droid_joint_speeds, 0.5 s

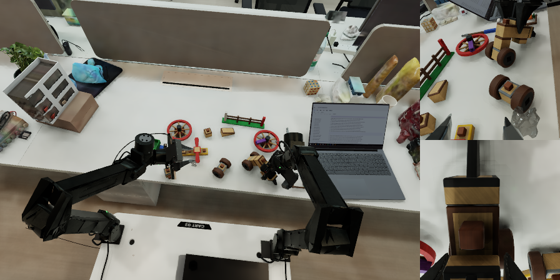R joints 0 81 54 -46 -17 132, 297 -254 73, 25 30 -92, -76 65 1, 44. L joints -26 77 33 21 42 36, 279 45 148, 31 -90 -29, -93 -22 -31, 41. Camera -101 -41 888, 52 3 -85, 9 -100 2

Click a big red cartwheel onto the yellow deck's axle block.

[-0.08, -0.11, 0.16, -0.28, -0.02, -0.07, 0.50, 0.10, 0.08, 0.27, -0.44, -0.05, 0.26, 0.17]
